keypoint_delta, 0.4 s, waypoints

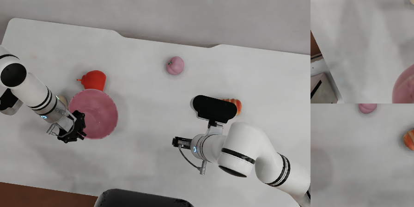R 81 857 174, -19 95 24, 96 23 -14, 36. L -204 868 201, 25 95 -19, 47 5 88, 4. Camera 1062, 0 95 32, 100 0 0

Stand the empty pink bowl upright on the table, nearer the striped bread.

R500500500505501500496499501 L594545417590448542604458547
